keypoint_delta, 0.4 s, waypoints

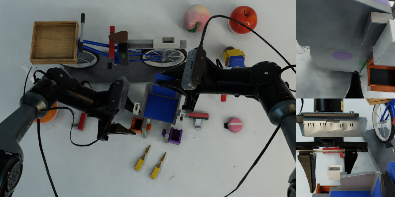R 37 755 321, -87 45 21, 24 0 97, 14. L -39 869 255, 74 64 -19, -19 -7 -98, 52. Camera 934, 0 94 34, 100 0 0

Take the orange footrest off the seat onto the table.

R501500503505503515499503488 L502504497498500496499501505
